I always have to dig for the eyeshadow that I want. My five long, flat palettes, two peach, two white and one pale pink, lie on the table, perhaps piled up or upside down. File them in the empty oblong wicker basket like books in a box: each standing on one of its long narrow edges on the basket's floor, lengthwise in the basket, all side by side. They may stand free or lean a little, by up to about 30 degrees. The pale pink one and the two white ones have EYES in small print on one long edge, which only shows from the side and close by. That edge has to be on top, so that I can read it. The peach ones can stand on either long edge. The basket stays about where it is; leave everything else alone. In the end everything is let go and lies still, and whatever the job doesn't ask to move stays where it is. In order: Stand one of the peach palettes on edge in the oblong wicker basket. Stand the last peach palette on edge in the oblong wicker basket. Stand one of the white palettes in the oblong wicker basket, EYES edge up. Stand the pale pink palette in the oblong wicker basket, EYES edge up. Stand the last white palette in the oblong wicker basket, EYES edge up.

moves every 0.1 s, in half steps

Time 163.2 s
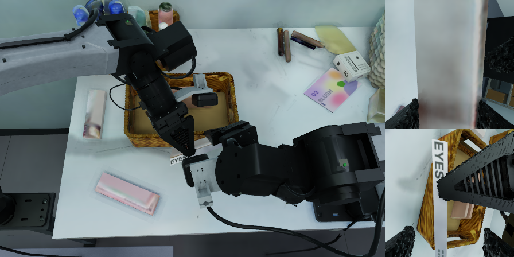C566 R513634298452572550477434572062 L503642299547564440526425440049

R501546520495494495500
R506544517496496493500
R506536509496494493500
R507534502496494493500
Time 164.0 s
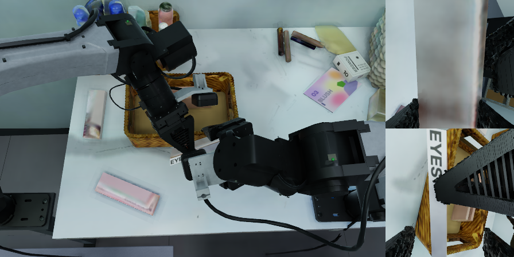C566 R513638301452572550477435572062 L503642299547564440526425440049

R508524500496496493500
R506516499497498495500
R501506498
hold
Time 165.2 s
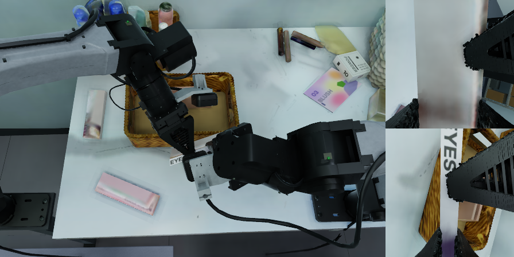C566 R514640301453574548474437573012 L503642299547564440526425440049

R500500498
R500500498
R500500500
R500500500500500500504 L498500500500500502524
R500500500 L498500500500500502524
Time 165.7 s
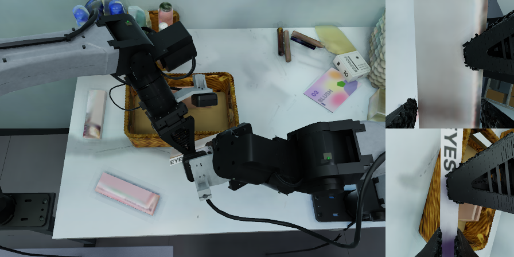C566 R514640301453574548474437573012 L503642299547564440526425440064

R500498500 L500500500502500500515
hold
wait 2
L471486509501508504500
L443470518503514505500
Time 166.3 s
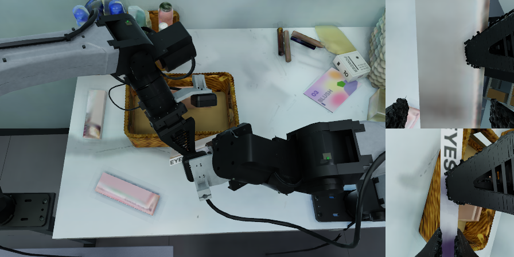C566 R514640301453574548474437573012 L501642299546565440526425439072

L413454531521524503500
L395446542537532499500
L391460516554542495500
L392466489570550491500
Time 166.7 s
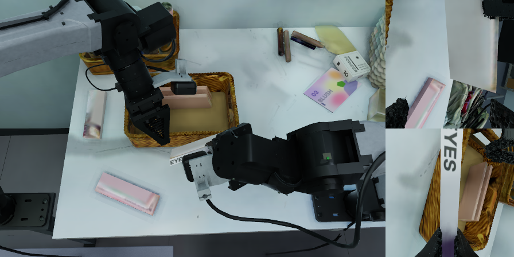C566 R514640301453574548474437573012 L488639306538575446519437425072

R506506499484498494500 L400488469575554488500
R512514497468496487500 L411514462576556492500
R513512513450500481500 L432550467576554492500
R508504525438504480500 L452570479576552490500
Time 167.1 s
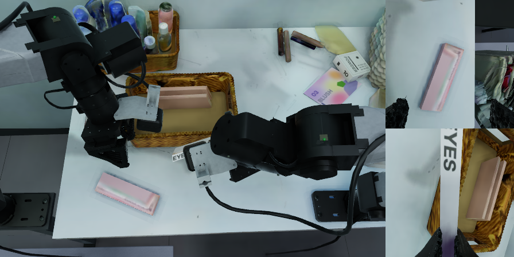C566 R515641304458583537473450582012 L472642296526590464495464407072

R498500544429510478500 L465576484569546488500
R496502552425512477500 L479570489565542487500
R489508558425514477500 L490560492554536485500
R486512555429514478500 L494552491546532485500
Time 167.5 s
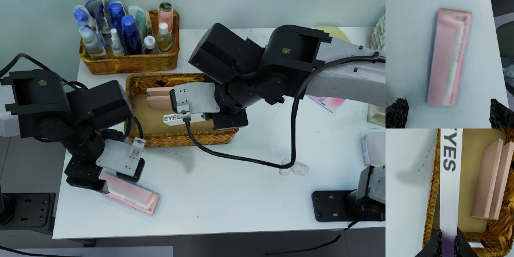C566 R511640320469594514484480597012 L463657289519596482474487404072

R484514545436512481500 L496536493532524488500
R482516537442510481500 L497526488520518491500
R486514526451506483500 L508506498514512488500
R487514522457506486500 L511496503512508489500
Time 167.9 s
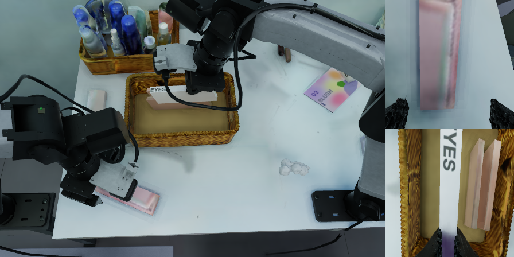C566 R503642334474596496492502600012 L460663286518598487466494406072

R489514515469504489500 L514488509509506487500
R489512515478502493500 L514486507508504490500
R500510500482500494500 L512488505508504490500
R505506488485498495500 L512488505506504490500
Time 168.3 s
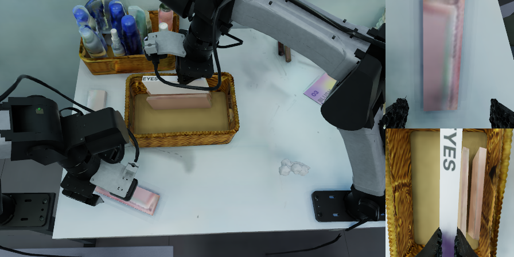C566 R500643339474596492495507600012 L461662287520597489465496406072

R512506481485498495500 L509490504506504492500
R510506481486498495500 L507494502503502495500
R508506484489498497500
R509506486489498497500
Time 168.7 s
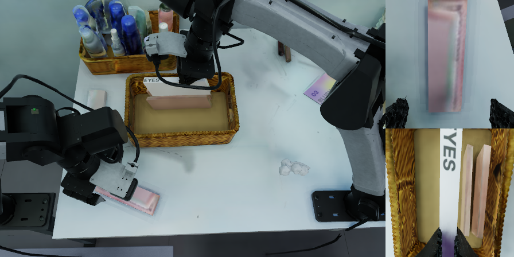C566 R501643338475596489495510599012 L462661287522597490464499407072

R507506488489498497500
R504506491493498498500
R503504495
R503502495
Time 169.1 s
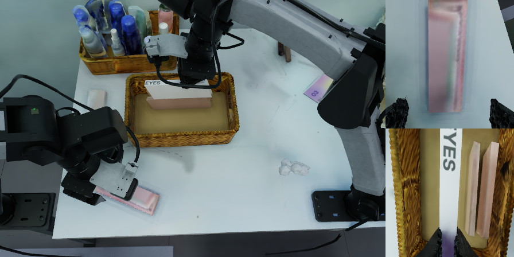C566 R501643337476596486494513599012 L462661287522597490464499407072

hold
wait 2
R504516499 L498510500500500500494
R504530501 L499520502500502500494
R503546505 L497538505
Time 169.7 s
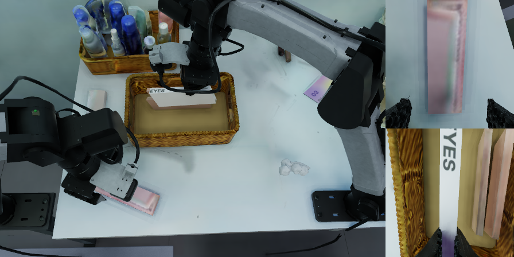C566 R504649335482597482495518598012 L462663287522597490463499407066

R495546514506498509500 L499548506
R488542519510498514500 L502552508
R482532521512500518500 L504554509
R477520522515500521500 L507552511
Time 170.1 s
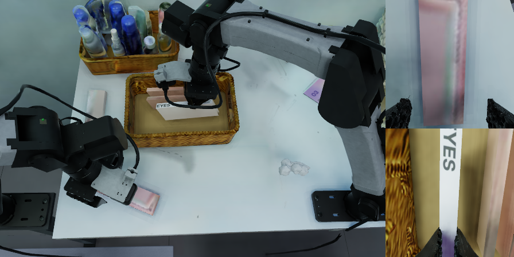C566 R506662335486597479495521598012 L461669287523597490462500408066

R475514523515500521500 L504550509
R473504523515500521500 L506544509
R472500521515500519500 L504540507
R476494520512500518500 L503528505
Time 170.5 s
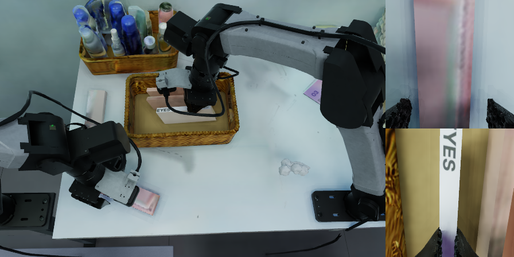C566 R505669335483596480494519598012 L462675287523597491462500408066

R479498517512500514500 L501520506
R483500516511500512500 L499514506
R485502516511500510500 L497514505
R485508516511500510500 L495514503498500507500
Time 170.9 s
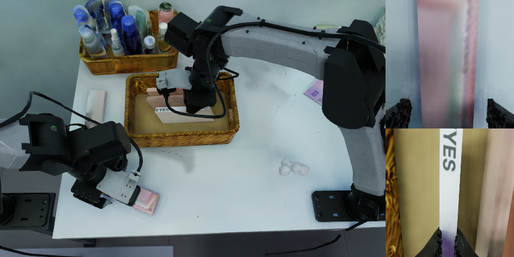C566 R505669335481596480494519598012 L463675288524597491462501408066

R485512516510500508500 L493516504498500507500
R485512516510500508500 L494512501
R485512516510500508500 L498504500
R485512516510500508500
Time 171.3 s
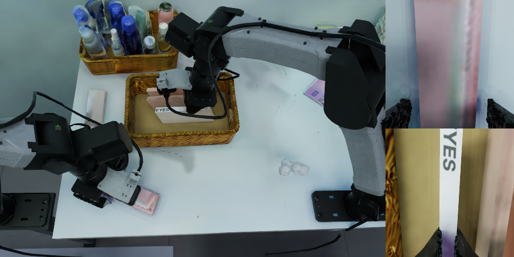C566 R505669335480596481494518598012 L462677288522597490462500408066

R485512516510500506500
R485512516510500506500
R485512516510500506500
R485512516510500506500
R486512518510500506500
R485506516510500506500
R485500516510500506500
R485496516510500506500
R485490516510500506500
R485488516510500506500
R485486514510500506500
R485486514510500506500
R485488516510500506500
R485488516510502506500
R483490516510500508500
R483492516510500506500
R485494516510500506500
R485496516510500506500
R485498516510500506500
R485500516510500506500
R485500516510500506500
R485500516510500506500
R485500516510500506500
R485500516510500506500
R485500516508502506500
R485500516508502506500
R485500516508500506500
R487500515508500506500
R487500515508500506500
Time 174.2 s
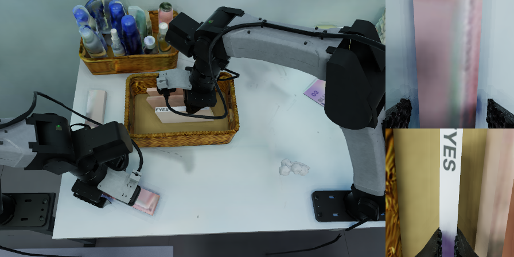C566 R504669336478596482493517598012 L462677288522597490462499408066

R487500515507500504500
R498500507
R508502498
R511502495
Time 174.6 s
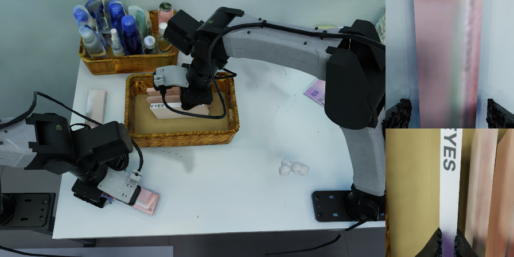C566 R502669338475596485493513599012 L462677288522597490462499408066

R511502493499500494500
R511502493
R511500495499500494514 L500500500500500500474
R510500498 L500500500500500500474
R515484492494500493500 L500500500500500500486
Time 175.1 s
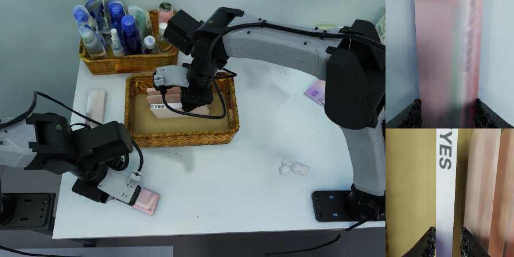C566 R502669338476596486493512599024 L462677288522597490462499408046

R520470487492500492491 L500500500500500500494
R520452487492500492490 L500502500500500500494
R520440491492500492494 L500500500500500500494
R511412503501500496500 L498502500500500500504
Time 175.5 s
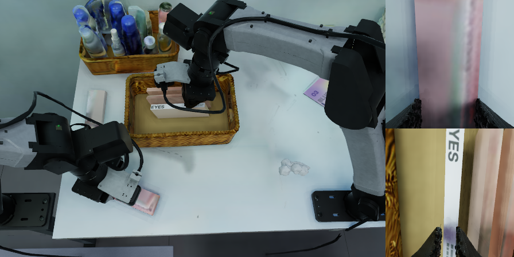C566 R504663337479597485493514599015 L462677288522597490462499408046

R506390515510502500500 L498502500
R500380500535498508500 L483476490494498508500
R498382476555492514500 L467450481487496513500
R505378445566488517500 L472414486476478510500
